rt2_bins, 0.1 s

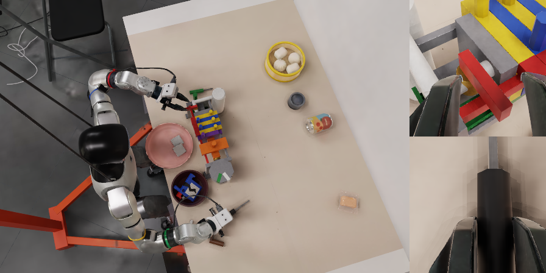R 340 -238 18, 69 26 -67, 34 -94 -2, 18. L 277 175 187, 78 -44 -44, -49 -87 0, 31. Camera 224 -340 1413, 7 29 -95, 97 -24 0

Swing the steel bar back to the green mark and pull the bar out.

0 128 128 128 128 128 128 150 128 128 128 128 128 128 162
